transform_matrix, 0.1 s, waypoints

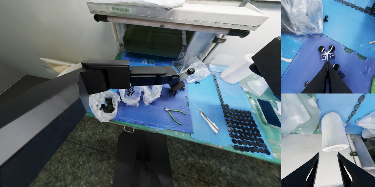R 546 -670 201, 62 -5 -78, 17 98 6, 49. L 504 -217 49, 16 -57 -80, -96 -28 0, 3. Base. Camera 219 23 463, 49 -1 -87, -1 -100 0
right matrix: -0.765 0.167 0.622 0.546 0.171 0.984 -0.054 -0.670 -0.621 0.065 -0.781 0.201; gripper: 0.049
left matrix: 0.221 -0.961 0.165 0.504 -0.770 -0.276 -0.575 -0.217 0.598 0.000 -0.801 0.049; gripper: 0.003
base: 0.000 0.000 0.000

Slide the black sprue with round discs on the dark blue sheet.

right matrix: -0.767 0.167 0.619 0.546 0.170 0.984 -0.054 -0.670 -0.618 0.064 -0.783 0.201; gripper: 0.050
left matrix: 0.224 -0.960 0.169 0.504 -0.770 -0.281 -0.573 -0.216 0.597 -0.002 -0.802 0.049; gripper: 0.016
base: 0.000 0.000 0.001
